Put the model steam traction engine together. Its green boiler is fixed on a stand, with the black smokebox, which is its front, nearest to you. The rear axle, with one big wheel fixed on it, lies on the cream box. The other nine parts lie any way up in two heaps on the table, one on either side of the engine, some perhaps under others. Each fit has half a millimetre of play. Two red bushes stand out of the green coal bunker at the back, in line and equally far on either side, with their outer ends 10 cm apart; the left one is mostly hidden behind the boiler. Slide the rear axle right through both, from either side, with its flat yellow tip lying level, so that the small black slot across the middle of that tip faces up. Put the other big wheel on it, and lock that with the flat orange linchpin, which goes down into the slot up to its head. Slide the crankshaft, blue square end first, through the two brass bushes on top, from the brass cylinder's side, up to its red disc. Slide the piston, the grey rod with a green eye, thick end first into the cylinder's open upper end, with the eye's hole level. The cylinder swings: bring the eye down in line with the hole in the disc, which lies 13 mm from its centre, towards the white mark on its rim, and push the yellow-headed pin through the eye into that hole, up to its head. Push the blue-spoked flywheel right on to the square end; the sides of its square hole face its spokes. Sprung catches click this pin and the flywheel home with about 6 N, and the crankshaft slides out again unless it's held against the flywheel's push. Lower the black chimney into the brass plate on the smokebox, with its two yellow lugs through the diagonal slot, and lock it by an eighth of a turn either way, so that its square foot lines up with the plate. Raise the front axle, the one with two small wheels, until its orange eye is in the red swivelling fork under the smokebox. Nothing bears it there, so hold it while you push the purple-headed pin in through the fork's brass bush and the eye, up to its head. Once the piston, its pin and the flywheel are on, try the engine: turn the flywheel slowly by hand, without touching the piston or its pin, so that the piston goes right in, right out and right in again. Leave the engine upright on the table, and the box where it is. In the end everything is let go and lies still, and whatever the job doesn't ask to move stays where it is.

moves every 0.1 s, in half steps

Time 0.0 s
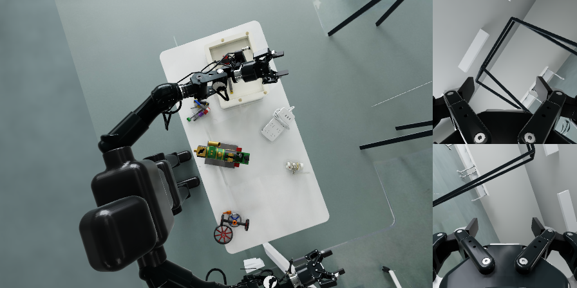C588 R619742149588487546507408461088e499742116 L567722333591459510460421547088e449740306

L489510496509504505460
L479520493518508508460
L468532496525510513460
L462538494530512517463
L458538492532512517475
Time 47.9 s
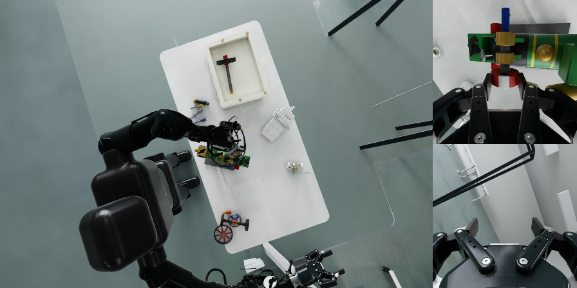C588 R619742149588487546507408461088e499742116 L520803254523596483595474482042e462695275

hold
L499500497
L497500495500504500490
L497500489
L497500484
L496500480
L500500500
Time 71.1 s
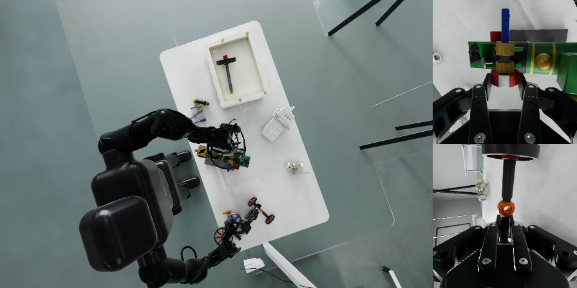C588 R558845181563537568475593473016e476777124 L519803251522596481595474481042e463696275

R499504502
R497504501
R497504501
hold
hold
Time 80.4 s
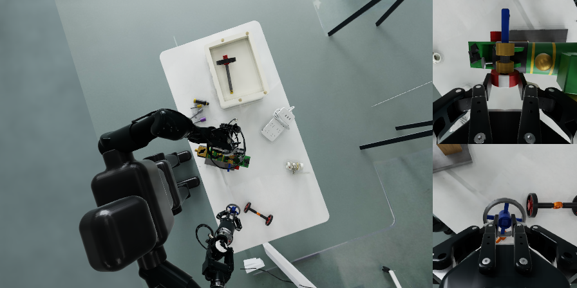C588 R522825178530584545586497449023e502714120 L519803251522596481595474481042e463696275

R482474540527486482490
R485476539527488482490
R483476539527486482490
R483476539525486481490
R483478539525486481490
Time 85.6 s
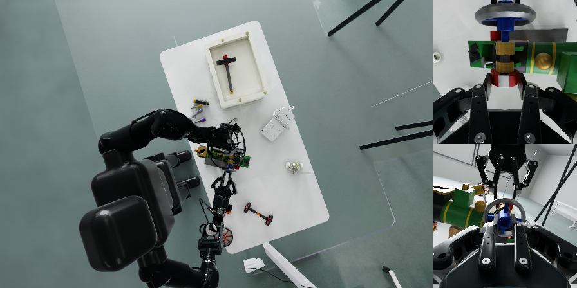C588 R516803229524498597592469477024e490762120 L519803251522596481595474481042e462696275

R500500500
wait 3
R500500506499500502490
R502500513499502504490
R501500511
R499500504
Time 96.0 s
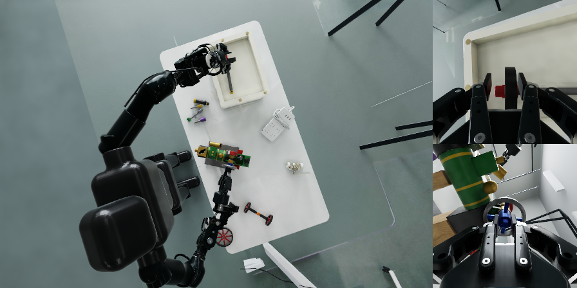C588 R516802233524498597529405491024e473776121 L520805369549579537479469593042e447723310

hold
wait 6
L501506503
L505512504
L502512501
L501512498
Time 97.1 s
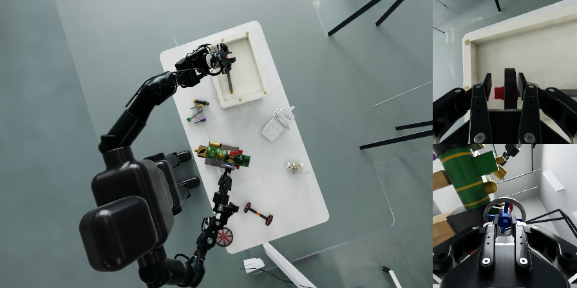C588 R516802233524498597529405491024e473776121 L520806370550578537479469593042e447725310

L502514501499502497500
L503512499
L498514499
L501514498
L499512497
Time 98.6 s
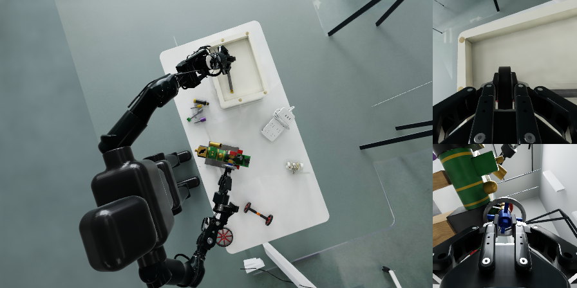C588 R516802233524498597529405491024e473776121 L521811370551578537479470593021e448730309

L498502499500500500480
L498502499499500502480
L498502499499500502480
hold
hold
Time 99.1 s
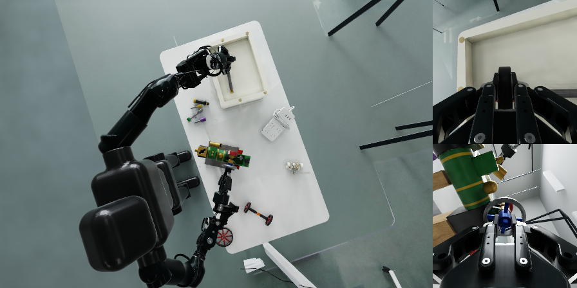C588 R516802233524498597529405491024e473776121 L521811370551578536479470593021e448730309

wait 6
L498474499
L499446497
L515436480499502497490
L529446457497506497490
L529464451494508498490
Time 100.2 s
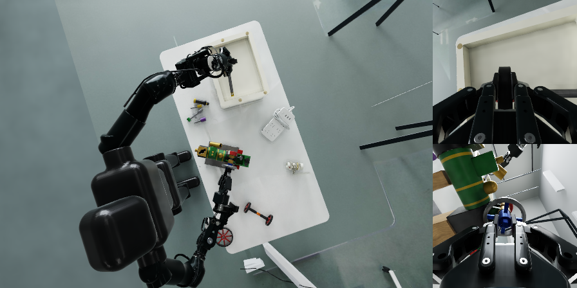C588 R516802233524498597529405491024e473776121 L523803363551580533483472595021e447720310

L529476451494510500490
L529486444491512501490
L535492434491514501490
L524492460496508499490
L525492458494508498490
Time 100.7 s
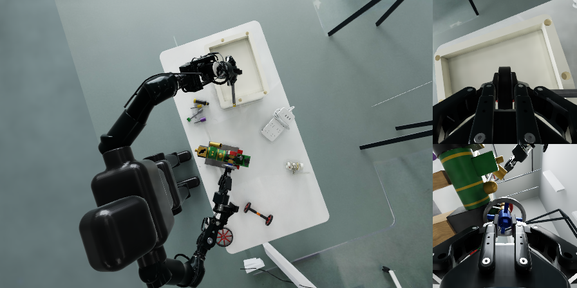C588 R516802233524498597529405491024e473776121 L528802350551583523492478597021e449716307

L530492447492510499490
L538490431489514501490
L526490460494508500490
L525490462496508499490
L530492447494512500490
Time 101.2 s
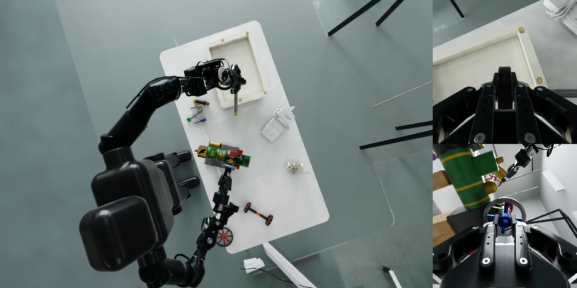C588 R516802233524498597529405491024e473776121 L534802337551585512501485599021e452716305

L537492428489514501490
L526490460494508498490
L526490460494508498490
L530492447492510499490
L536494430490514499490
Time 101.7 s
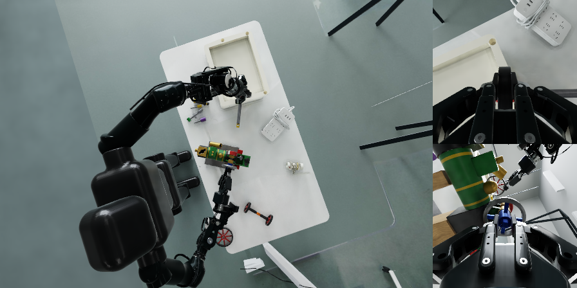C588 R516802233524498597529405491024e473776121 L540802322551586501511493599021e456717301

L522494459496508499490
L522498461496508501490
L530500447491510501490
L536504432489514501490
L522502459494508498490
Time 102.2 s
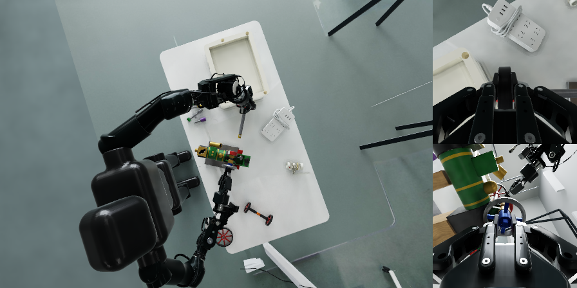C588 R516802233524498597529405491024e473776121 L546803309549586490520500598021e461722295

L519514468
L520524467
L518528458
L517520468
L515510480
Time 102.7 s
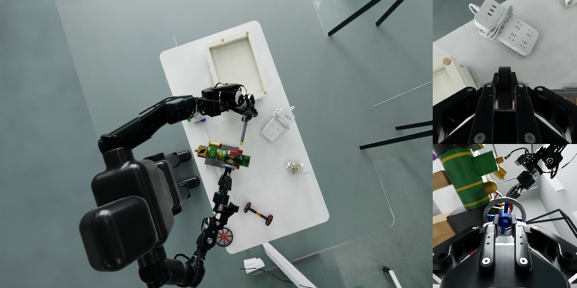C588 R516802233524498597529405491024e473776121 L549809301549586490521500598021e463726292

L509510486
L505512491
L503512492
L504510493
L506508494
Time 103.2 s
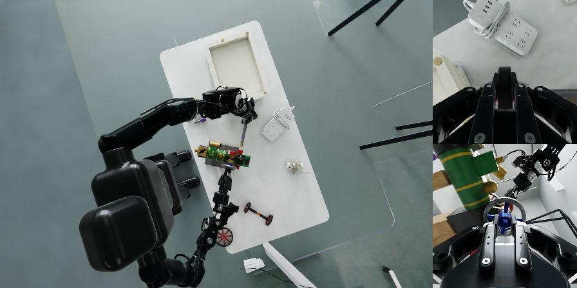C588 R516802233524498597529405491024e473776121 L549814299549586490521500598021e464729290

L506506494
L506506494
L506502496
L505498497
L506494502
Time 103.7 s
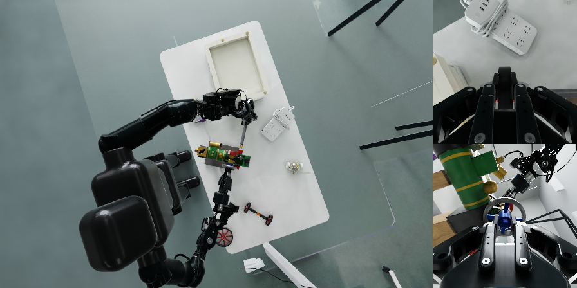C588 R516802233524498597529405491024e473776121 L549816298549586490521500598021e464730290

L506494502
L506492502
L506492500
L504494499
L502496501
hold
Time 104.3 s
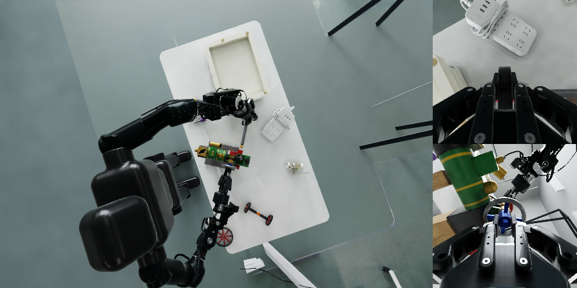C588 R516802233524498597529405491024e473776121 L549815298550586490521500598021e464730290

hold
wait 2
L499500496501502503490
L499500491502502507490
L500500487502504507490
L501500485503504505490
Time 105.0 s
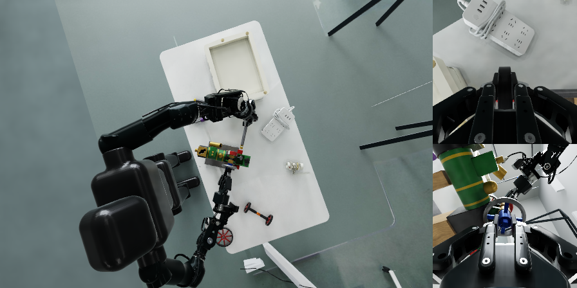C588 R516802233524498597529405491024e473776121 L550814296547588490522500598021e465731288

L497504491
L498502493
L499502496
L499500496
L499500496
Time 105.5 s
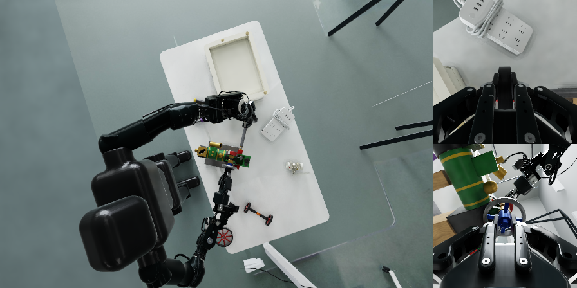C588 R516802233524498597529405491024e473776121 L549815295546588490523499597021e466731287

L501498496
L501498498
L499498497
L495502496
L496502499
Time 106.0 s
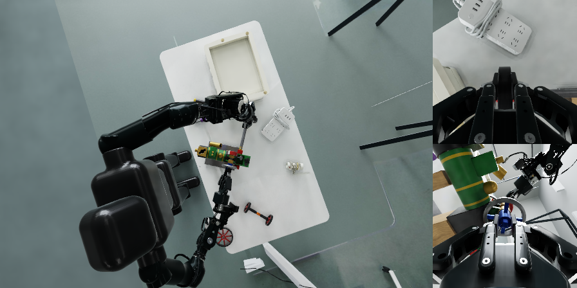C588 R516802233524498597529405491024e473776121 L549815294546588490523499597021e466730287

L496502499
L499502497
L499502496
L501500496
L499500491
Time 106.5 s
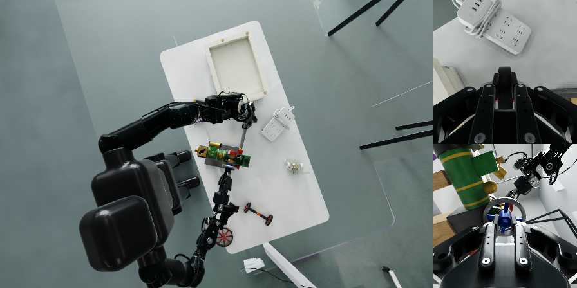C588 R516802233524498597529405491024e473776121 L549815294546588490522499597021e466729288

L496500486
L497500484
L497498489
L496500488
L497500491
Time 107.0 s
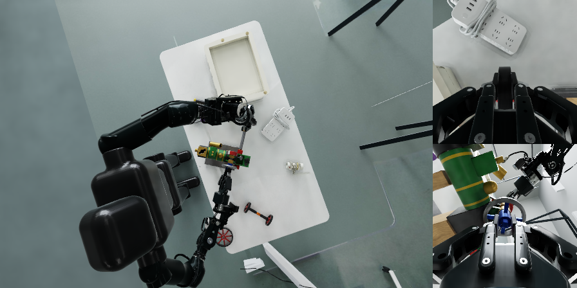C588 R516802233524498597529405491024e473776121 L548815290546588490523499597021e465726288

L498502493
L501500496
L501498496
L499498496
L497498495
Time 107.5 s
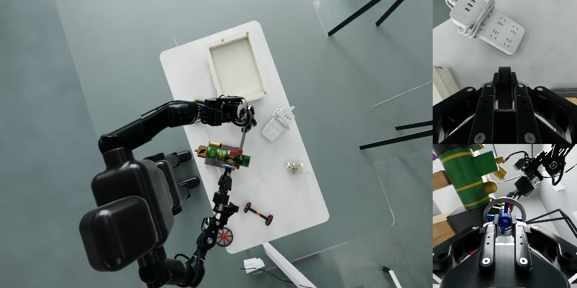C588 R516802233524498597529405491024e473776121 L548815289546588490523499597021e465726288

L497500497
L496502499
L497504497
L497504497
L497504495
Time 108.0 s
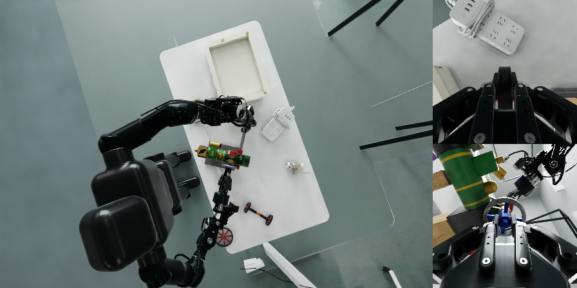C588 R516802233524498597529405491024e473776121 L548815289546588490522499597021e465725289

L500502494
L497502489e506494489
L496502482
L496502480
L494504475
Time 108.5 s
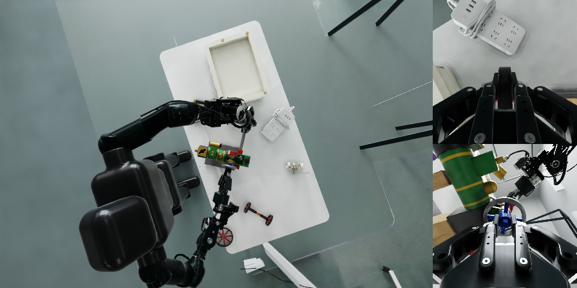C588 R516802233524498597529405491024e473776121 L548814289547588492522497598021e466723288

L493506470
L492506468
L495502484
L494502485
L496502486
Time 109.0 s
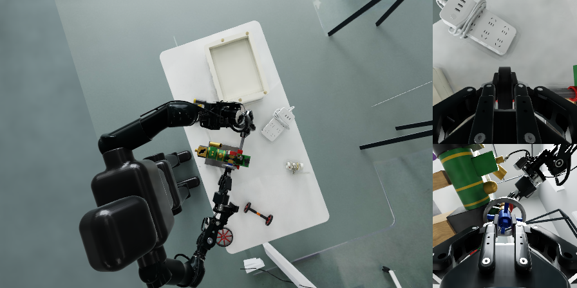C588 R516802233524498597529405491024e473776121 L547815283546588490522499597021e466722287

L496502488
L494502485
L495502484
L494500485
L494500485
